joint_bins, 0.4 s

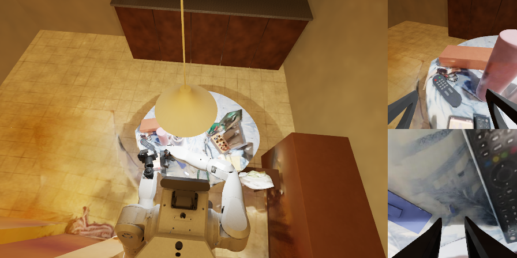R joints -48 -7 88 74 40 5 77, 450 165 34, -4 0 -100, 26 97 -1, 30. L joints -28 5 5 -124 14 25 -21, 456 335 211, 88 32 -34, 35 -94 1, 89. Camera 59 -26 1480, 43 2 -90, 8 -100 2

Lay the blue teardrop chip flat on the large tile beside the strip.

130 129 128 124 130 127 124 85 128 128 128 128 128 128 128 253
